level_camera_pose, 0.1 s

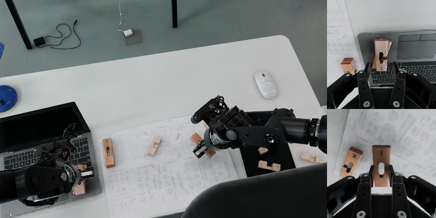R 126 894 320, -18 97 18, -75 -1 -66, 28. L -261 890 217, -5 97 25, -98 0 -21, 51. Camera 964, 0 90 44, 100 0 0
R531724330482597518425499434028 L435723304495597525402500479051

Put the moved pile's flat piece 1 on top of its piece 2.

R539725344490596524407500464015 L435723304495597525402500479052
